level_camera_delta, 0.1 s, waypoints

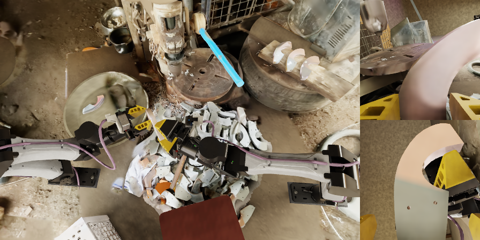R -87 588 211, -88 5 48, -3 99 -16, 77. L -142 627 287, 89 -15 42, 44 15 -89, 39. Camera 1021, -4 92 39, 100 4 0

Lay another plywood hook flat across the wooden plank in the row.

R499500500499500500497 L500500500499500500461
